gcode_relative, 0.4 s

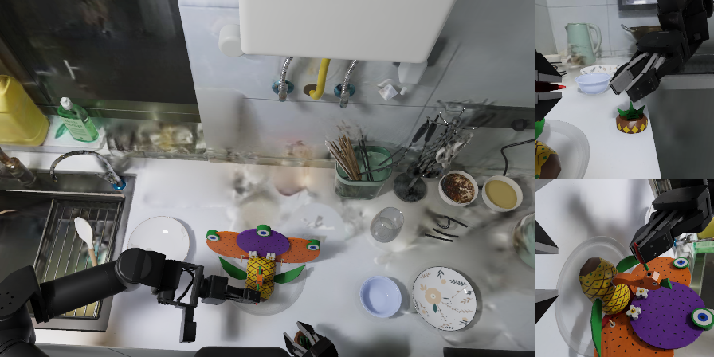R 215 -112 92, 65 57 -50, 66 -75 0, 34. L 289 -3 133, -5 -94 -34, 2 34 -94, 9. Camera 52 -26 1252, 45 0 -89, 5 -100 2

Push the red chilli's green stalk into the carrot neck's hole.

T1 G91 G1 X0.0 Y0.0 Z0.0 A0.0 B0.0 C0.0 S35.4
T2 G91 G1 X5.3 Y-0.6 Z-0.7 A0.3 B-0.1 C-1.8 S0.0
